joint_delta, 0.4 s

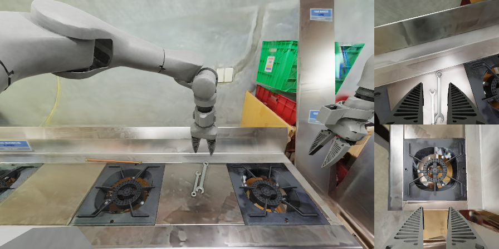R joints 66 -75 -164 -88 22 -1 76, 206 -471 157, 0 14 -99, 100 0 0, 59. L joints -23 11 117 -79 -171 36 56, 304 -49 109, 20 -5 -98, -26 -97 0, 60. Base. Camera -221 23 553, 86 0 -50, 0 -100 0

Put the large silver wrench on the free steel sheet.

R500500500500500500500501 L522491509503511476492481 B500500500
